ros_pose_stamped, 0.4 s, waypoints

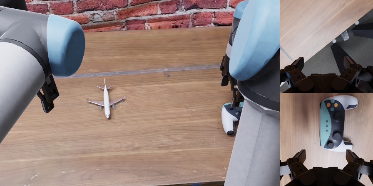R 527 -263 99, 0 0 -100, -100 -8 0, 85. L 335 252 322, 0 -1 -100, -63 -78 1, 85. Camera -193 76 845, 71 -7 -70, -9 -100 0
right_pose: {position: {x: 0.5272, y: -0.2634, z: 0.0992}, orientation: {x: -0.734, y: 0.679, z: -0.001, w: 0.001}}
right_gripper: {position: 0.0849}
left_pose: {position: {x: 0.3351, y: 0.2519, z: 0.3216}, orientation: {x: 0.942, y: -0.335, z: 0.002, w: 0.004}}
left_gripper: {position: 0.0849}

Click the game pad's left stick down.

right_pose: {position: {x: 0.5262, y: -0.2622, z: 0.0965}, orientation: {x: -0.734, y: 0.679, z: 0.000, w: 0.000}}
right_gripper: {position: 0.0810}
left_pose: {position: {x: 0.3350, y: 0.2520, z: 0.3214}, orientation: {x: 0.942, y: -0.335, z: 0.001, w: 0.004}}
